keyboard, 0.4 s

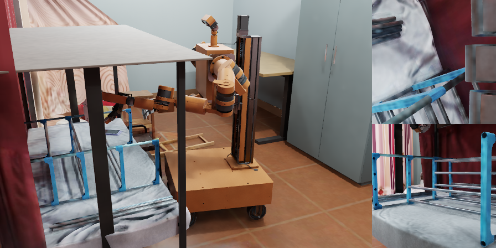R -180 747 2457, 23 -12 -97, 56 -80 23, 114, tips -131 -31 146, -225 -161 110, -204 -194 105, -174 -219 94. L -401 570 1591, -10 99 -13, -65 -16 -75, 35, tips -135 61 127, -131 103 125, -106 129 125, -82 153 113. Base. Camera 964, 0 34 94, 100 0 0

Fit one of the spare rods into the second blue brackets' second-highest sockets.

R> x1 L> a9 f28 s32 i4 q3 x1
